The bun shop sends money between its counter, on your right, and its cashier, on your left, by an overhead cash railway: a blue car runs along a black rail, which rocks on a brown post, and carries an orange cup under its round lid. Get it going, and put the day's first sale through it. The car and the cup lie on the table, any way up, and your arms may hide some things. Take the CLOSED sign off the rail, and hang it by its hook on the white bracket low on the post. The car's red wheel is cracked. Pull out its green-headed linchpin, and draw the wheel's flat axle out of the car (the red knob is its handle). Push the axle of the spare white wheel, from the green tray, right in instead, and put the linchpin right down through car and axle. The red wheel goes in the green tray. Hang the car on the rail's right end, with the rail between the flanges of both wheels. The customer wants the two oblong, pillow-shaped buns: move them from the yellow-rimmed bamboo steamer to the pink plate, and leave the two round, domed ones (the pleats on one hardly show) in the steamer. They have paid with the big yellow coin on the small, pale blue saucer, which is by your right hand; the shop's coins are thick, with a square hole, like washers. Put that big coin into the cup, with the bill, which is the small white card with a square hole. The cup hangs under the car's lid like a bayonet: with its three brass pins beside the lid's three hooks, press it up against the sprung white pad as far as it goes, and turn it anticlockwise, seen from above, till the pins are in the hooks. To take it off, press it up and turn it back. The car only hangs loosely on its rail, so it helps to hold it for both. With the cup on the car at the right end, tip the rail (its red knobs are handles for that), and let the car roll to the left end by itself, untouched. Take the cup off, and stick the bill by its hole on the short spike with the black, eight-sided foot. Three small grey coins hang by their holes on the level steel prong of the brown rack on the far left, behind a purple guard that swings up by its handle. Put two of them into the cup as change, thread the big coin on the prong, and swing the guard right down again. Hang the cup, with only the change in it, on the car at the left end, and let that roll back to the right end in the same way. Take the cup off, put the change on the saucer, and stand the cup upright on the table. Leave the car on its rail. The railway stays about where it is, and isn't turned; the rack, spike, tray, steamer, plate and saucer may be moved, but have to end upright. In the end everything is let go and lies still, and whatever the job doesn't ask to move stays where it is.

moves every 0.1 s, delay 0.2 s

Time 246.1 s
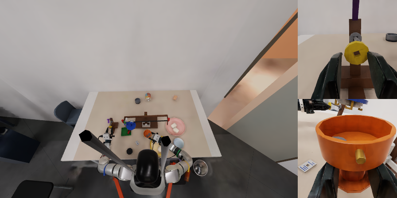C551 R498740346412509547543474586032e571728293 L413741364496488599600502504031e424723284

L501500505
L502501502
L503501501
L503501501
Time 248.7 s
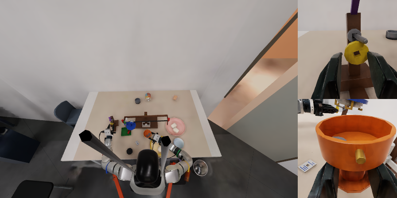C551 R498740346412509547543474586032e571728293 L415744372498494600600500502031e428726289

L498492501
L499491501503499501490
L499491501503499501490
L499491501503500501490
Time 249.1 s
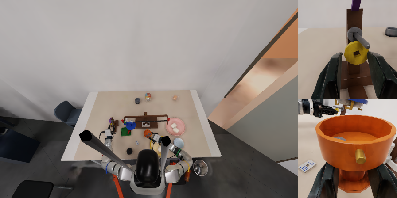C551 R498740346412509547543474586032e571728293 L415745372498495600600500502031e428726289

L498491501503500500490
L498491501503500501490
L498492501503499500490
L498492501
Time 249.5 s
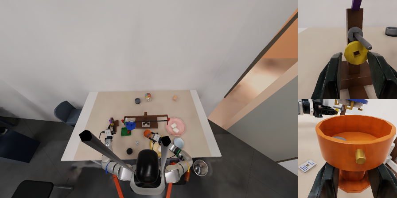C551 R498740346412509547543474586032e571728293 L415745372498495600600500502031e428726289

L498494501
L499496501
L499498500
L502505500
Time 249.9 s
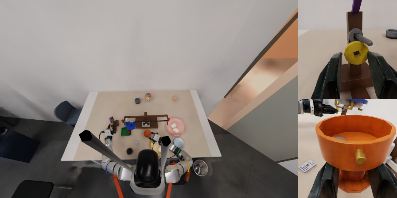C551 R498740346412509547543474586032e571728293 L414741372496491600600501504031e428726289

L502507500
L502507500
L501506499
L501506499
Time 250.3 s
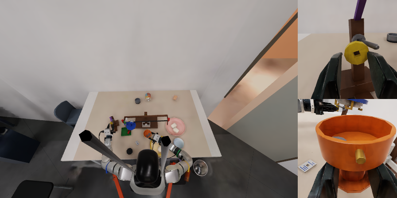C551 R498740346412509547543474586032e571728293 L414741372497491600600501504031e428725289

L501504499
L500502499
L500502499
hold
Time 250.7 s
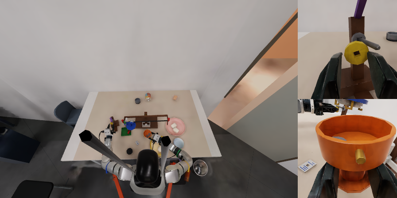C551 R498740346412509547543474586032e571728293 L414742372497492600600500503031e428726289

hold
hold
L501497494501497501490
L503495490502495501490
